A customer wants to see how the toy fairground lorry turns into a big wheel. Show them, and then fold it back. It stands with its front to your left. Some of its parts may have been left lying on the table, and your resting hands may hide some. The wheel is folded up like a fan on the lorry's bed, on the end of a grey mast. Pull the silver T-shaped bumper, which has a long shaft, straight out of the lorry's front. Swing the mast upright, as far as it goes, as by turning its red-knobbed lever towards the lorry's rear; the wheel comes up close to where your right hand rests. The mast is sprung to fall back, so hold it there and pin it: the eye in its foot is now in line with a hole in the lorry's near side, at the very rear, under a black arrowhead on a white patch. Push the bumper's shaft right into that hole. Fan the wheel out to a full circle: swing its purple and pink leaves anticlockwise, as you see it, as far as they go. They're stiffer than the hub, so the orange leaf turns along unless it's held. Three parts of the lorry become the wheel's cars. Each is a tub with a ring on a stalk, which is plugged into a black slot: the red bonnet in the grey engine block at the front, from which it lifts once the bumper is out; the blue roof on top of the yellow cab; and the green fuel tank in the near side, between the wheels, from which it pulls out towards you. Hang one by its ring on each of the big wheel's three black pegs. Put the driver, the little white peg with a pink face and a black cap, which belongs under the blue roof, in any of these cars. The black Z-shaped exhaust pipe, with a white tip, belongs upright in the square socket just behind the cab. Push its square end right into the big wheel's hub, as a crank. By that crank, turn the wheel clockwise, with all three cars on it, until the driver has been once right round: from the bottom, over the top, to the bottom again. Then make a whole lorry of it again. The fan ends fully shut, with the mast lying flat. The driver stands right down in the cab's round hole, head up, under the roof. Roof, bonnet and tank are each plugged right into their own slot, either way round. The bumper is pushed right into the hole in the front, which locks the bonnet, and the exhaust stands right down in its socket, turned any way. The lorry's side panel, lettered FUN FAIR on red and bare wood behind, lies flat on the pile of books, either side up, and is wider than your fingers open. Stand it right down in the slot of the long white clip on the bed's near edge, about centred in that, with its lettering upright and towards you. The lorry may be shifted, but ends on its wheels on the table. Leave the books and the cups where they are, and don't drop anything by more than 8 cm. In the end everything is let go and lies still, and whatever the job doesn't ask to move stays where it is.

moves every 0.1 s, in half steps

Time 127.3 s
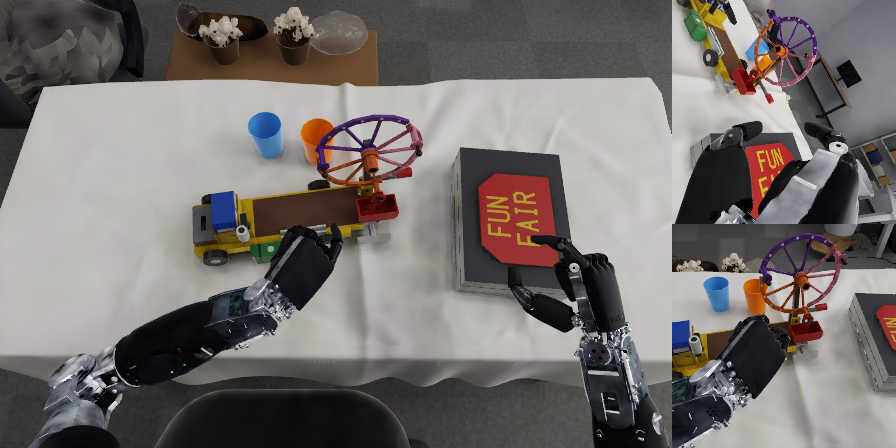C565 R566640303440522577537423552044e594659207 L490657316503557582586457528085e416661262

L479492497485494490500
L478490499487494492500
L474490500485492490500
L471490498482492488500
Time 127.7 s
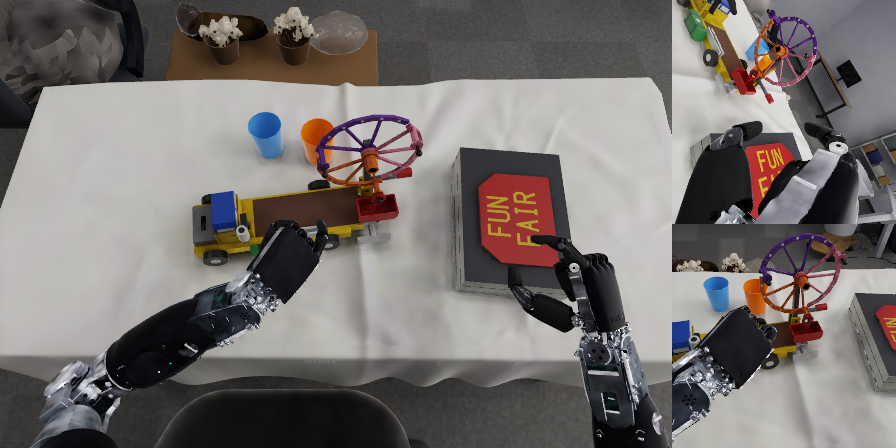C565 R566640303440522577537423552044e594659207 L485655316504567575581454537085e415663260

L478492499487494492500
L478492501487492492500
L474492501485492490500
L472490502484492488500
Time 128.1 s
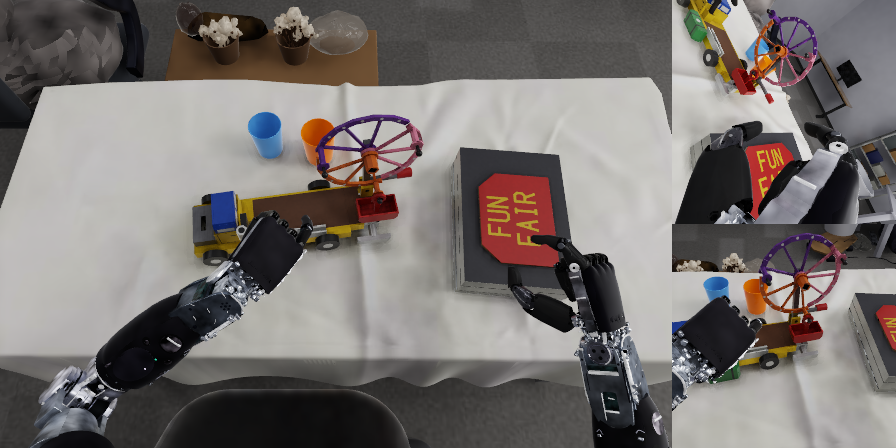C565 R566640303440522577537423552044e594659207 L480654316505574567575453546085e413662259

L480494501489494491500
L480494503487492492500
L474494503483490490500e443430524
L467488509485488494500
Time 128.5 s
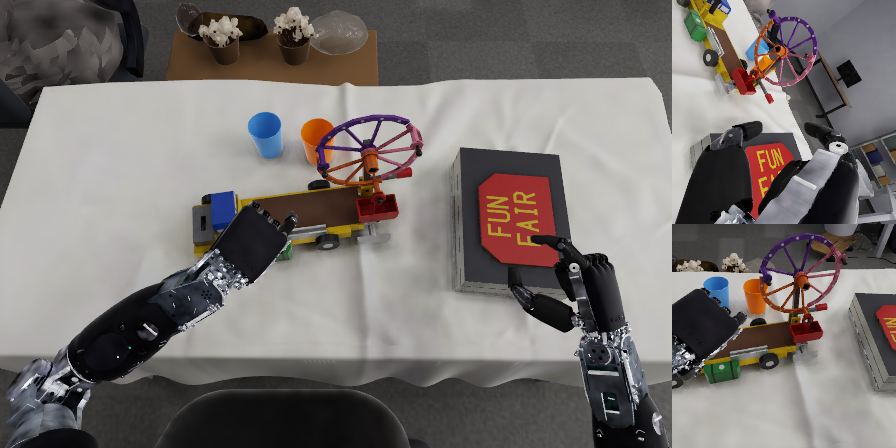C565 R566640303440522577537423552044e594659207 L475653316508581558568453556085e407655261

L480492505491494495500
L480494505491494493500
L474494503485490490500e476470499
L469494506480486489500e470460500
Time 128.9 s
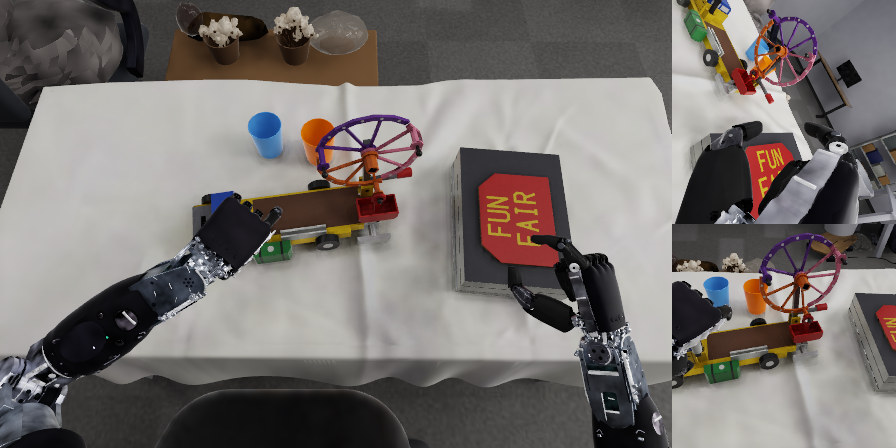C565 R566640303440522577537423552044e594659207 L471652317510586549561456565085e402650261

L469490510482488488500
L471492510484488486500
L473496508484488488500
L473498508482486488500e477468495
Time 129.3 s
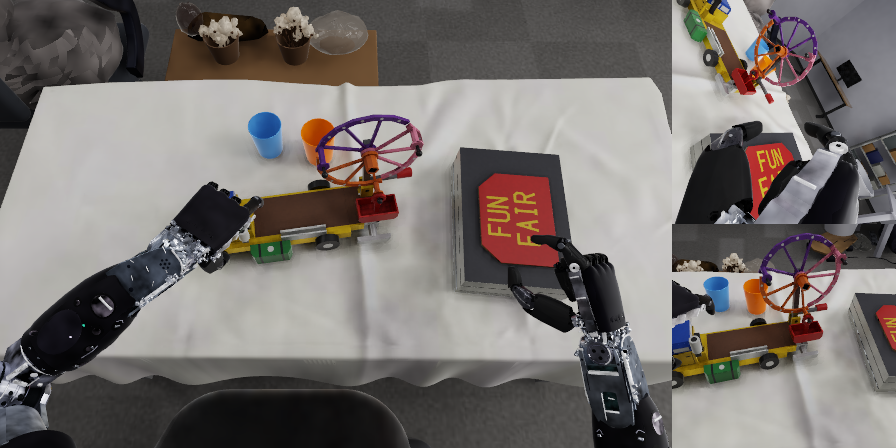C565 R566640303440522577537423552044e594659207 L465650318515591539551459576085e399646260

L471496510480484487500e475464495
L473496510485488490500
L473498510484488488500
L471500512482486484500
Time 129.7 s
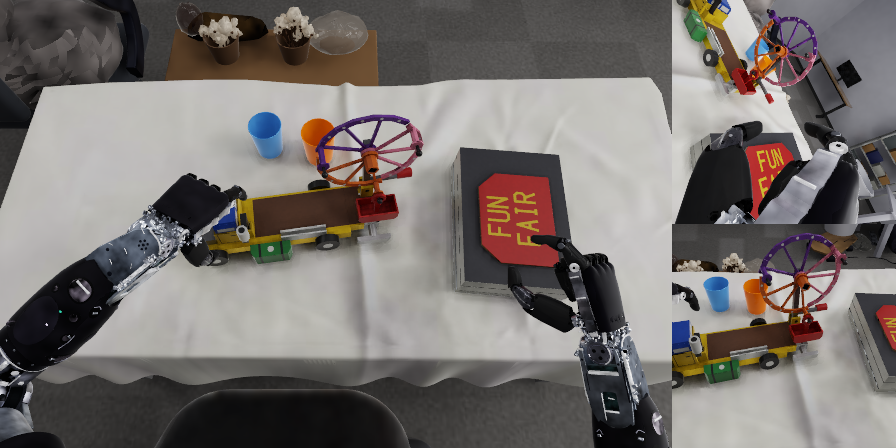C565 R566640303440522577537423552044e594659207 L460650320521594528540465585085e396642259

L475502511484486486500e483472494
L477504511484486486500e481466494
L472500514482484486500
L479502511486486488500
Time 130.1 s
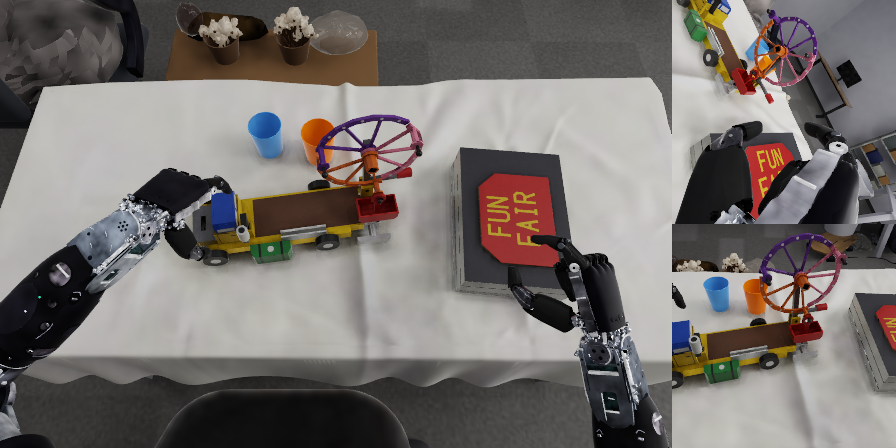C565 R566640303440522577537423552044e594659207 L456650322529594519528473592085e393639258

L482506513486486486500
L480508515481484480500e489482495
L483508510486488486500e487472496
L480508515490486489500
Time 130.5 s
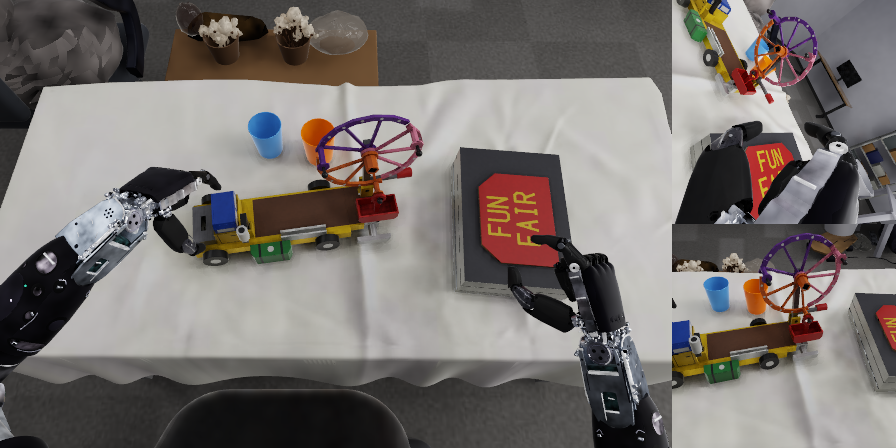C565 R566640303440522577537423552044e594659207 L452652324538592512516480597085e392637257

L484512516485484482500
L487512512488488484500
L491512511490488485500e496490499
L492514515490486483500e496488501
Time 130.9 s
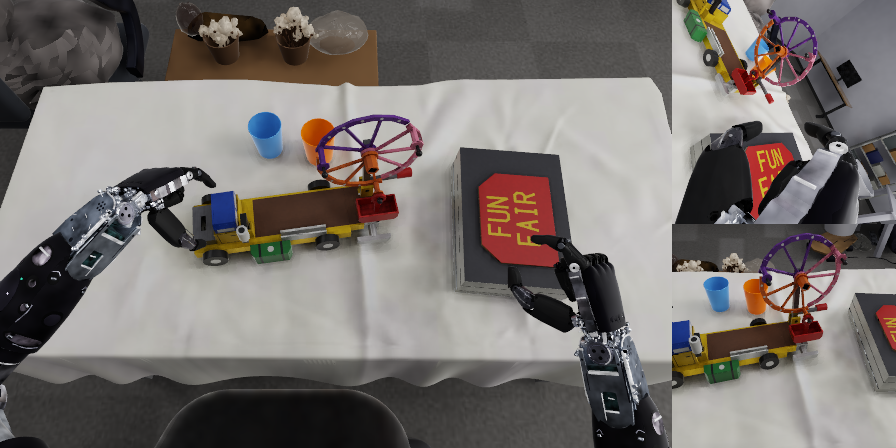C565 R566640303440522577537423552044e594659207 L450654327549587508505488599086e392638257

L488514516490488485500
L495510509495492491500
L497510508495494491500
L499512508494492489500
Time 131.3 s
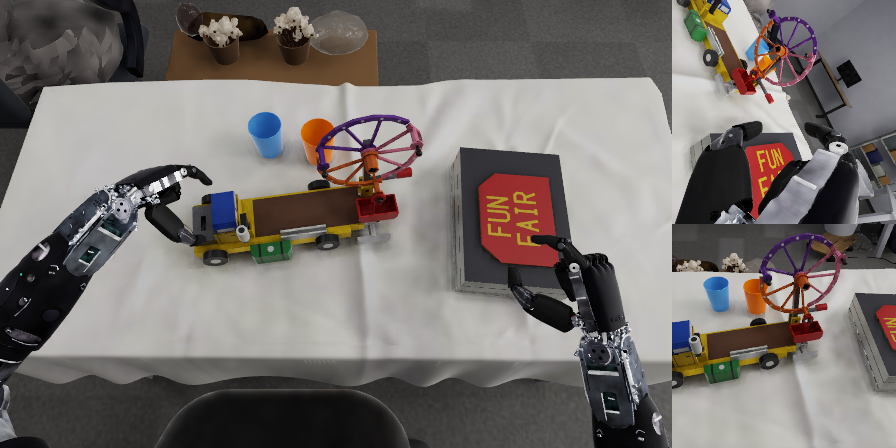C565 R566640303440522577537423552044e594659207 L449656329555583508498492600086e392639257

L499514510494492489500e500500500
L499512508494494489500e500496500
L495510509497494492500
L497508506497494494500
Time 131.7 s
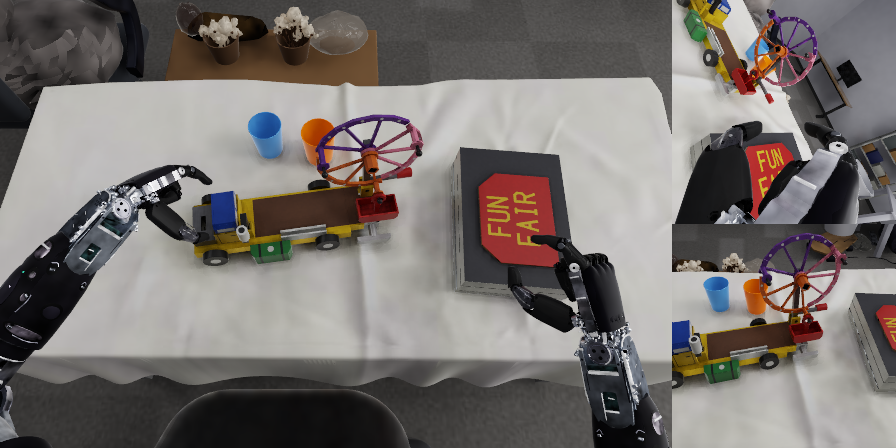C565 R566640303440522577537423552044e594659207 L449659331561579508493496600086e393639257

L501508506497496492500
L501508506499496492500
L501510504499496494500
L501508504497496494500
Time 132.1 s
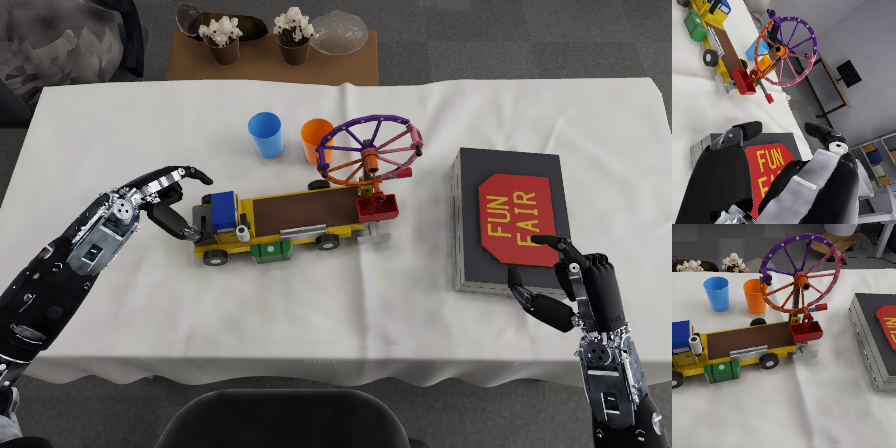C565 R566640303440522577537423552044e594659207 L449660332564576509490497599086e394641257

L501508506497496494500
L501508506497496494500
L503508504497496494500
L501508506499496494500
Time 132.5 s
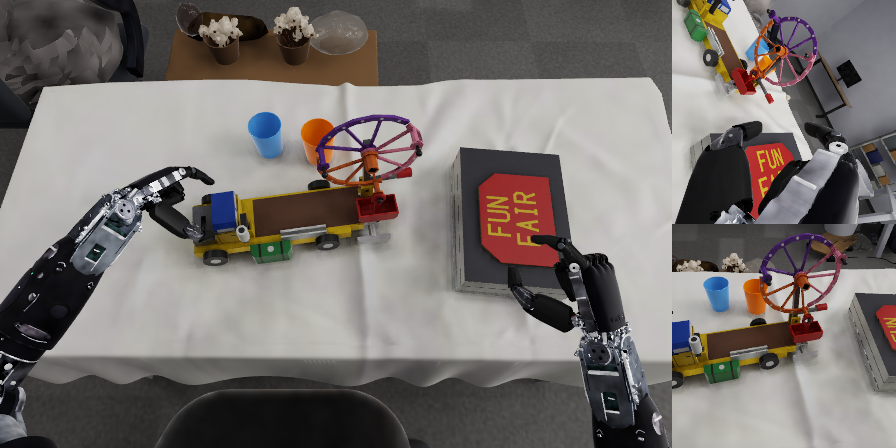C565 R566640303440522577537423552044e594659207 L449662333567574509487499599086e394643257

L501510506499496494500
L501510504497496494500
L501508504497496494500
L500504502
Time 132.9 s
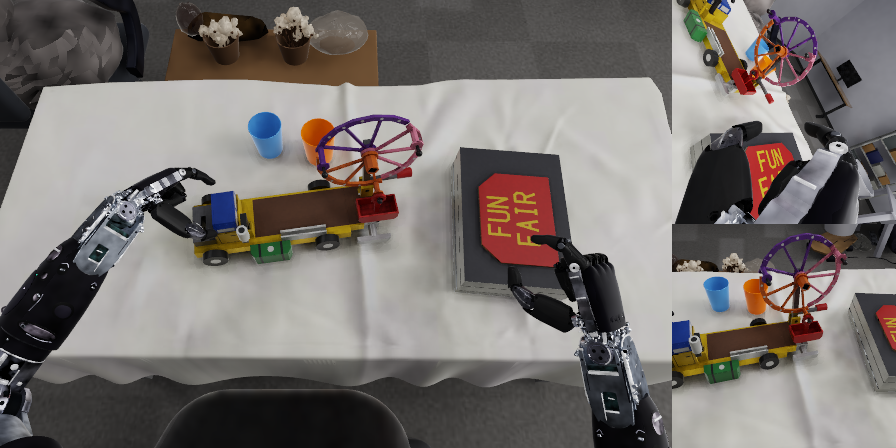C565 R566640303440522577537423552044e594659207 L449663334569572510485501599086e395645257

hold
hold
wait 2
L508508501
L516516502500500498500
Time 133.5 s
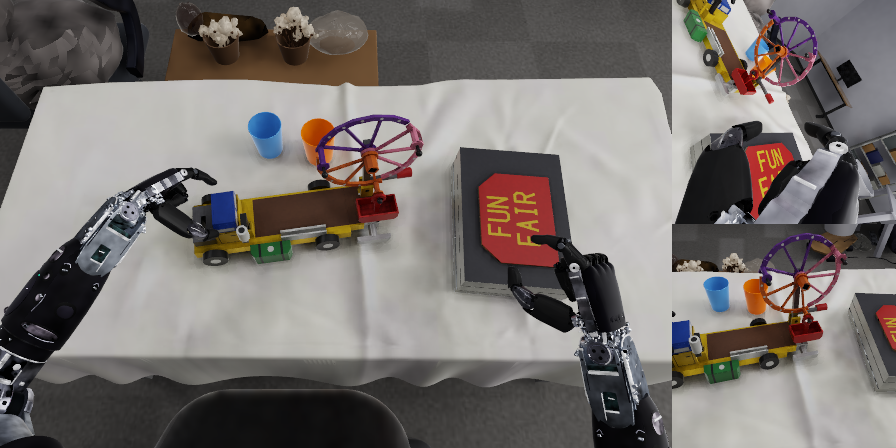C565 R566640303440522577537423552044e594659207 L450664334570571510484501599086e396645257

L512514500
L512514500
L514518502
L512516500
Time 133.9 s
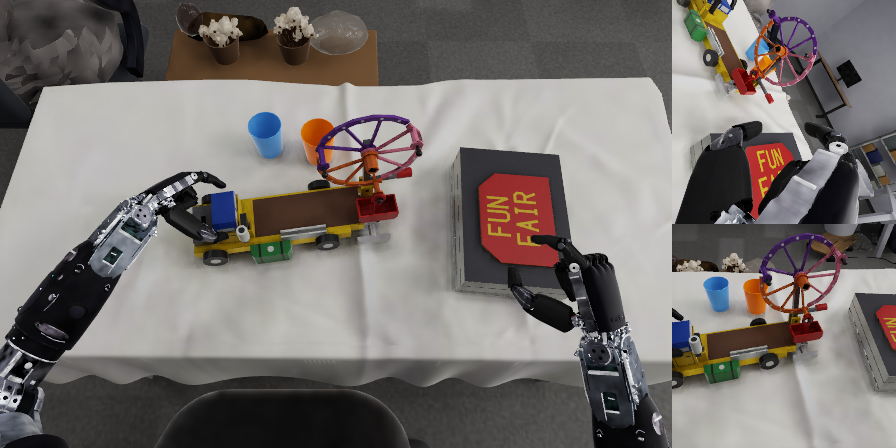C565 R566640303440522577537423552044e594659207 L453667334570570510484501599086e398647258

L504506499500500500460
L500502500500500500460
L498502500500500500460
L498502500500500500460
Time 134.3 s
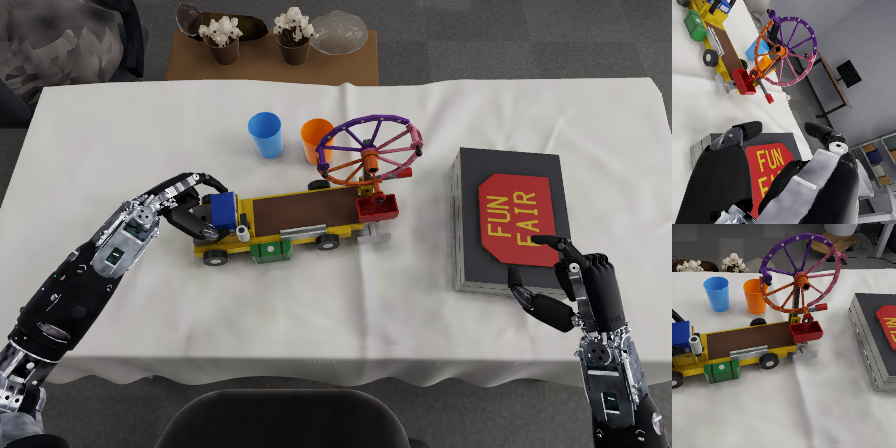C565 R566640303440522577537423552044e594659207 L454667334570570510485501599069e398648258

L500502500500500500460
L500502500500500500460
L498490500
L500478500
L500476500
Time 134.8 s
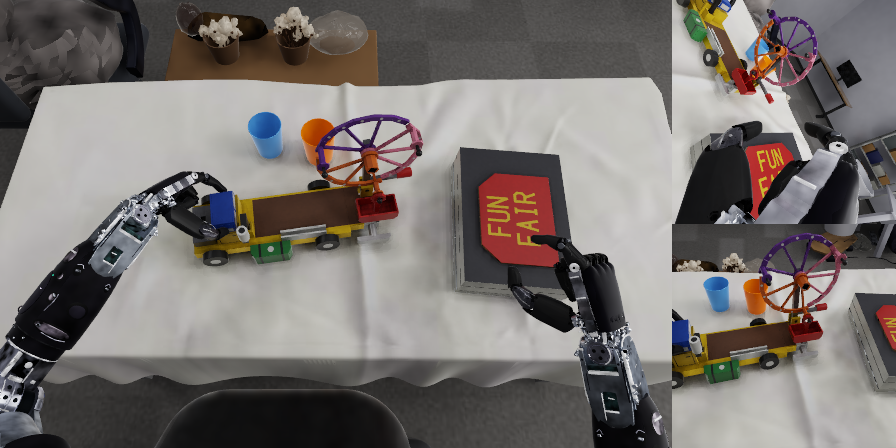C565 R566640303440522577537423552044e594659207 L453666334570571510484502599069e397647258

L500472502
L500468502
L502470502
L502472502
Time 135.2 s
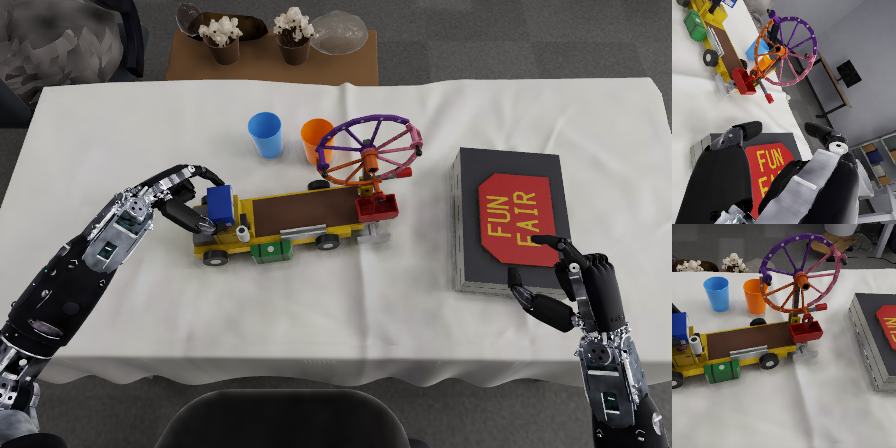C565 R566640303440522577537423552044e594659207 L453661334570571510484502599069e397645259

L502468500
L500470500
L500482500
L500492500
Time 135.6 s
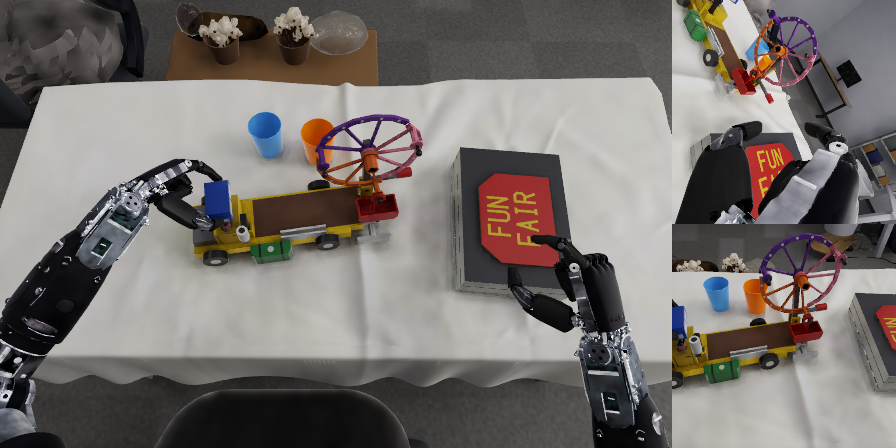C565 R566640303440522577537423552044e594659207 L453658334570571510484501599069e397644259

L502496500
L502496500
L502496500
hold
hold
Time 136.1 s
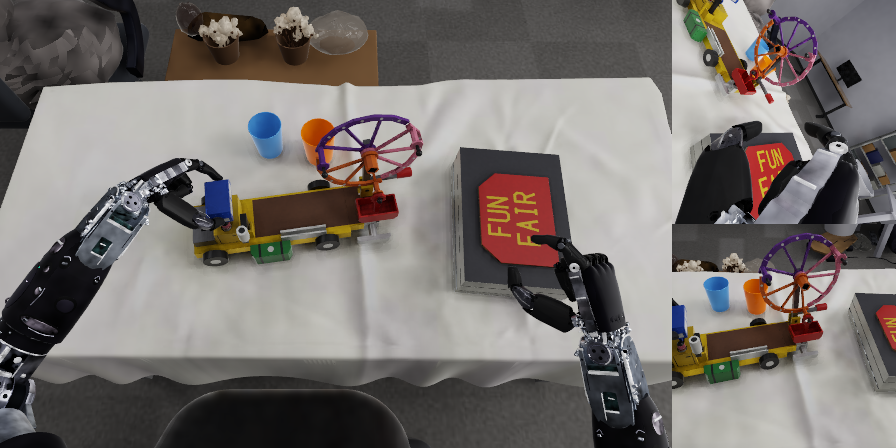C565 R566640303440522577537423552044e594659207 L454657334570570510485501599069e397643259

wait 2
L500488500495498495490
L500476500490496489490
L498470500490494487490
L498472498490494487490
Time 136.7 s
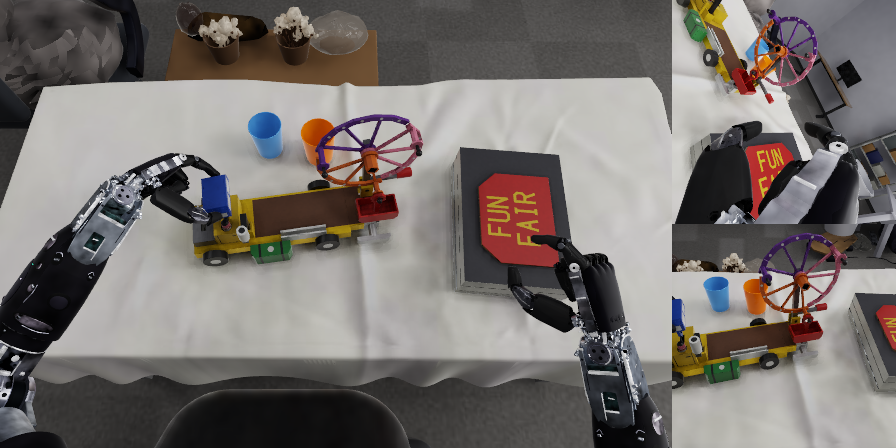C565 R566640303440522577537423552045e594659207 L454652334575565508482509598069e397643259

L500482498495498493490
L502482498495498491490
L503476496490496485490
L505474495487496482490e494490501
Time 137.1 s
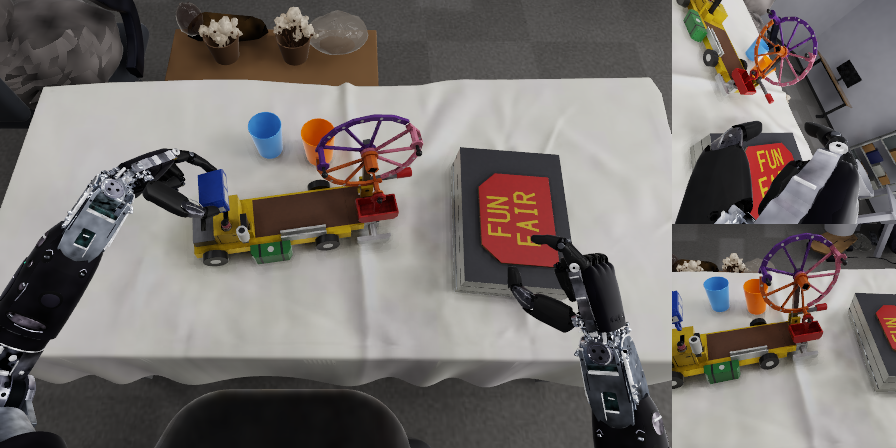C565 R566640303440522577537423552045e594659207 L454647333581558506481517597069e397643259

L503482496490496485490e494488499
L501480496490496487490
L507476493487496482490
L509478491487496480490
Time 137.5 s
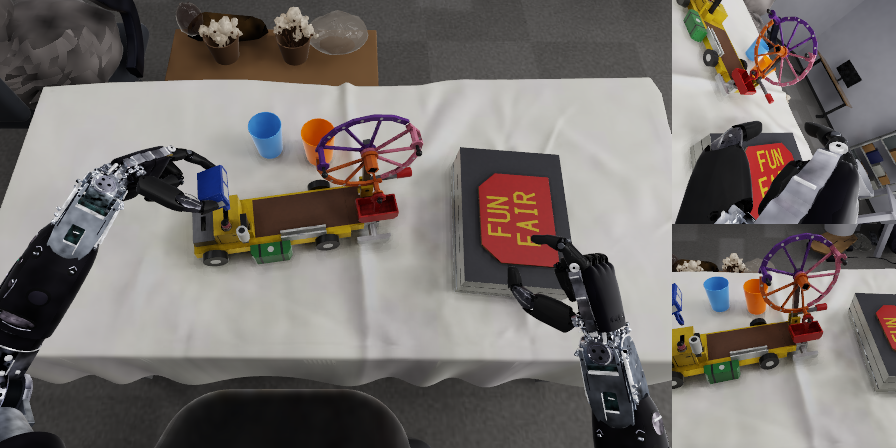C565 R566640303440522577537423552045e594659207 L455642332588548504481528594069e396642259

L509480491487496478490
L511480490485496476490e499502496
L511484490487496480490e496496497
L509484491487498482490
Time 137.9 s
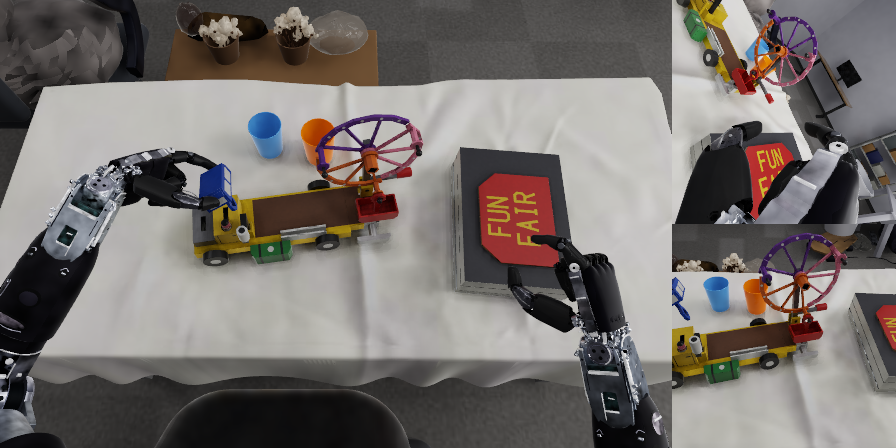C565 R566640303440522577537423552045e594659207 L457638330594533502484540590069e396644259

L513482488483498476490
L511488490487498480490
L511490488487498482490
L515486488482496474490e491496493
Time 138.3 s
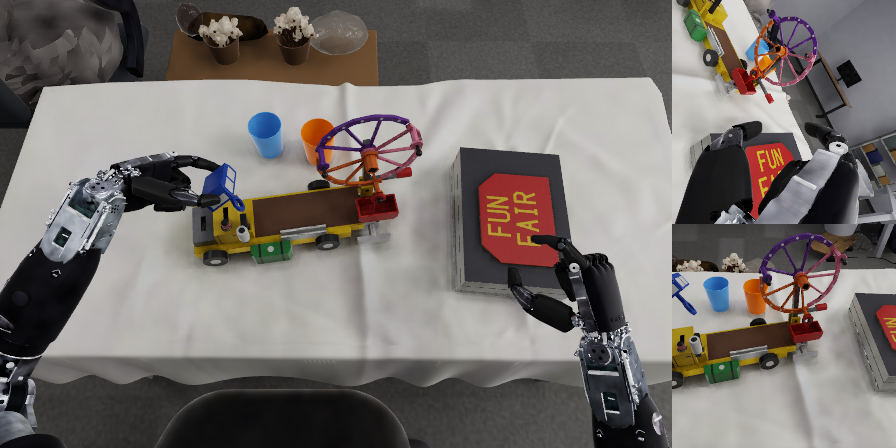C565 R566640303440522577537423552045e594659207 L460634327599516501491552585069e396645258

L511492490488498484490
L513494490488498484490
L516490488482496474490
L513496490487498482490
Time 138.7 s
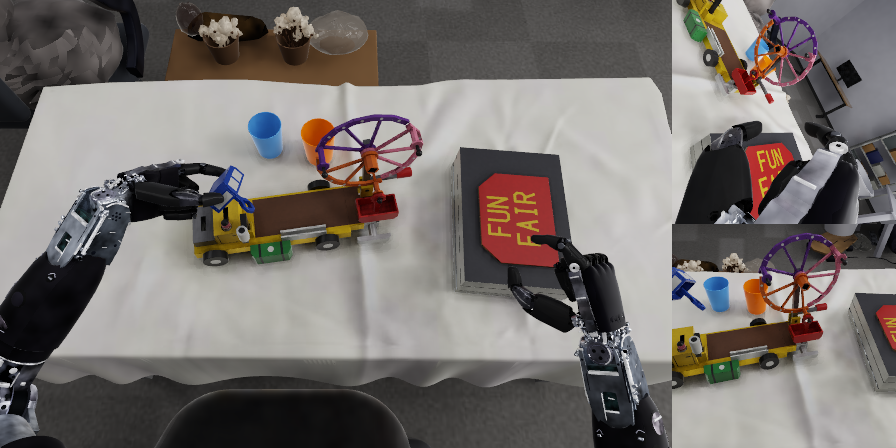C565 R566640303440522577537423552045e594659207 L463631325600501502498562579069e396646257

L513496490487500480490
L518492487482498472490e499508492
L515498490487498482490e489490493
L513500490488498484490
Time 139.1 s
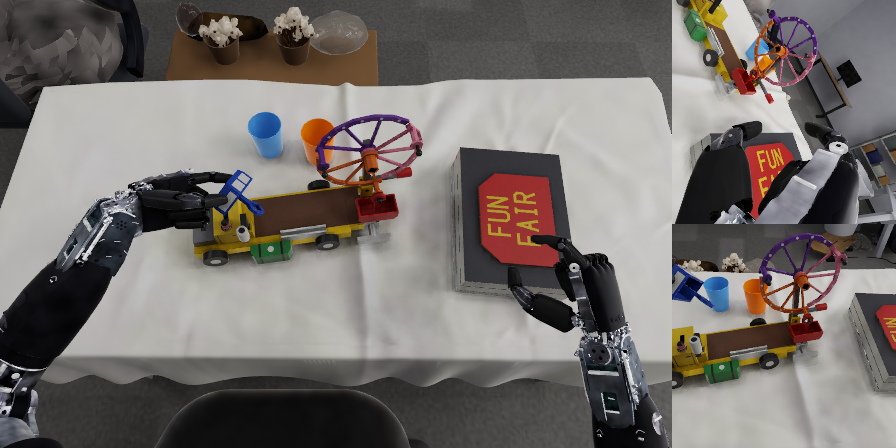C565 R566640303440522577537423552045e594659207 L466630323599485504508569572069e396648255

L518494487482498474490
L524496485480498468490
L522498487480498468490e497504494
L522500487478500469490e494496497
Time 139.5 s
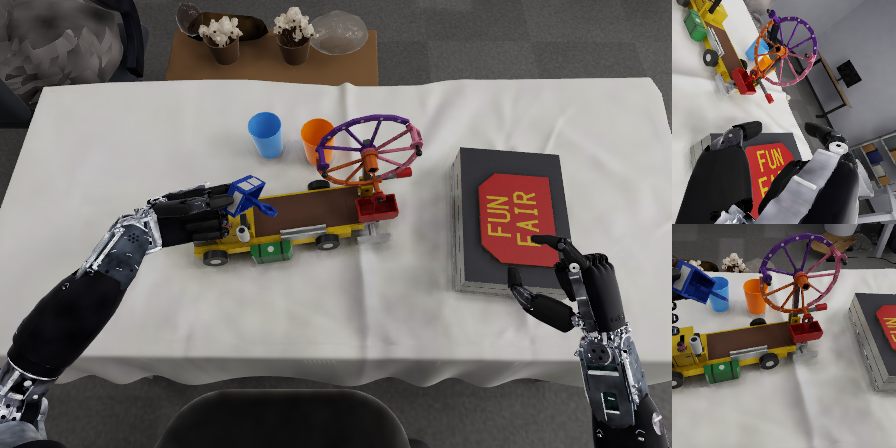C565 R566640303440522577537423552045e594659207 L470628320593464509524575562069e398652254

L523502489478500471490
L527502488478498469490
L527504488478498469490
L525506491478500469490e519528493
